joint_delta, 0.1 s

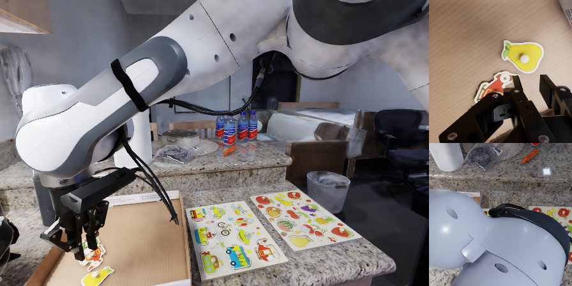R joints 30 38 21 -88 -17 123 13, 483 504 75, 0 -2 -100, -70 72 -1, 26. Camera 10 421 413, 87 -43 -25, -44 -90 0

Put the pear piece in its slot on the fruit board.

R493503500465498540503501
